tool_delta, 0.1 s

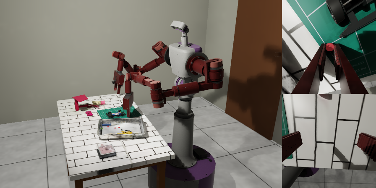R -205 749 2132, -16 98 -6, -34 0 94, 91. L -93 827 1806, 0 100 -1, 18 1 98, 12. Camera 847, 0 34 94, 100 0 0

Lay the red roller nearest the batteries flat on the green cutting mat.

R500500500500500500501 L500500506500500500498
